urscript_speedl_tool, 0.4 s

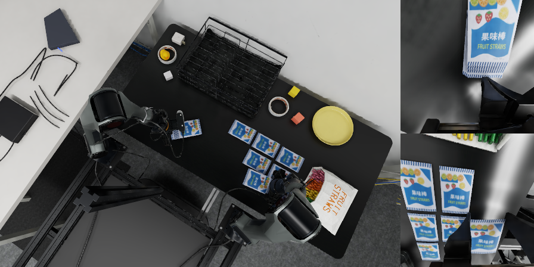R 291 1028 -7, -3 100 -2, -41 -3 -91, 72. L -148 1063 236, 8 100 2, 16 0 -99, 0. Camera 1081, 0 98 21, 100 0 0

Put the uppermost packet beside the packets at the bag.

speedl(in_tool([0.124, 0.041, 0.007, 0.03, 0.00, 0.19]), a=5) # right
rq_move(88) # right
speedl(in_tool([0.000, 0.001, 0.000, 0.00, 0.00, 0.00]), a=5) # left
rq_move(255) # left
